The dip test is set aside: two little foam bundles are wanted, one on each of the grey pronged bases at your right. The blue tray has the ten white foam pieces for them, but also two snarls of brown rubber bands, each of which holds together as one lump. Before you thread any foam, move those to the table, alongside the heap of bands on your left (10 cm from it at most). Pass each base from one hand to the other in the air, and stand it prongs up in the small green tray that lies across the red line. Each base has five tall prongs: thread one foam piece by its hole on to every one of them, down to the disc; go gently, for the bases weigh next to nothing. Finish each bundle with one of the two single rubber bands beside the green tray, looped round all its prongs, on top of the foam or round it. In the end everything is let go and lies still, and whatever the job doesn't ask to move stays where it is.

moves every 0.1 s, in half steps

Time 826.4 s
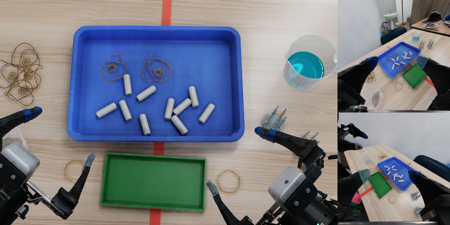C571 R522665290429517569568491573094e564637204 L466666299558524578576517438093e423643208

L503522522492492500460
L505540546484484503460
L507542556484482501460
L509542556484482501476
L507546556482480501489
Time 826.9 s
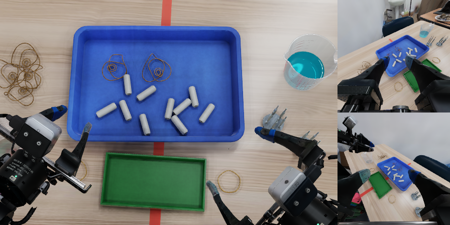C571 R522665290429517569568491573094e564637204 L468677309547537580583511446038e428652216

L507544554484482501500
L509544556484482501500
L507546556482480503500
L509544556482482501500
L509546556482482501500
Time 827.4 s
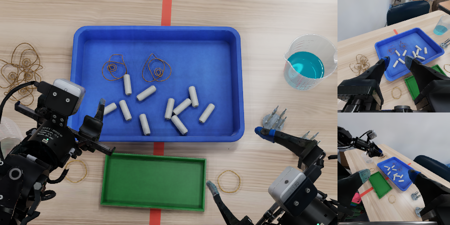C571 R522665290429517569568491573094e564637204 L470688321535550579590505457037e437660228

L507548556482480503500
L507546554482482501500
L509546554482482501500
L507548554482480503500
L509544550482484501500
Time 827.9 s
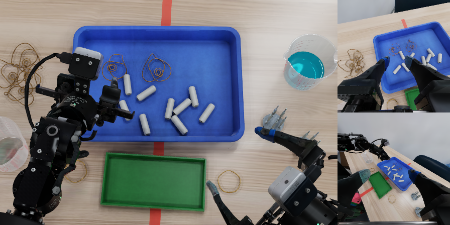C571 R522665290429517569568491573094e564637204 L472702335520565574596501473037e447663244

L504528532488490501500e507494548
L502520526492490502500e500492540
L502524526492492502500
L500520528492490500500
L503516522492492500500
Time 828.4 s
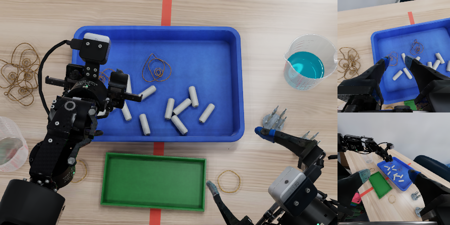C571 R522665290429517569568491573094e564637204 L473708341514571569598501480037e450661254

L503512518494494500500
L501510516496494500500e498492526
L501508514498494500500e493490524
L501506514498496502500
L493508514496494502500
